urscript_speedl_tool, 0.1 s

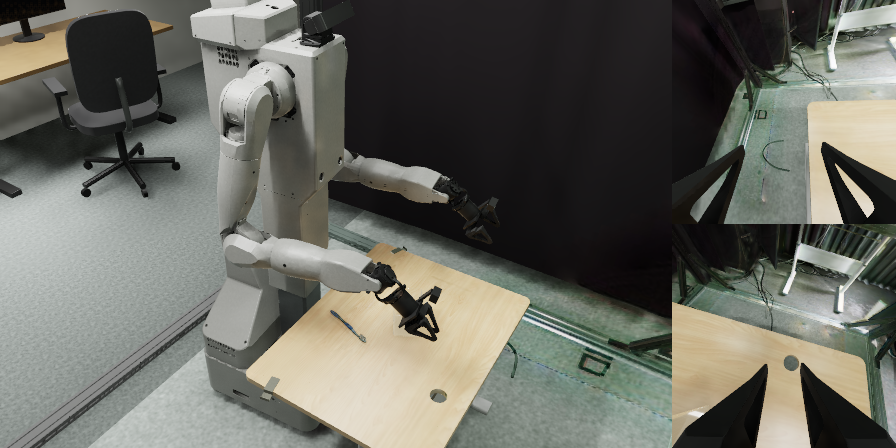R 267 1159 1165, 70 63 -33, -34 -12 -93, 39. L 536 1165 1651, 74 60 -30, -48 16 -86, 90. Base. Camera 1347, 0 56 83, 100 0 0

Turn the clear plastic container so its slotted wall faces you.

speedl(in_tool([-0.004, -0.037, -0.088, 0.56, -0.15, -0.49]), a=5) # right
rq_move(155) # right
speedl(in_tool([0.000, 0.000, 0.000, 0.00, 0.00, 0.00]), a=5) # left
rq_move(2) # left
set_base([0.000, 0.000, 0.00])
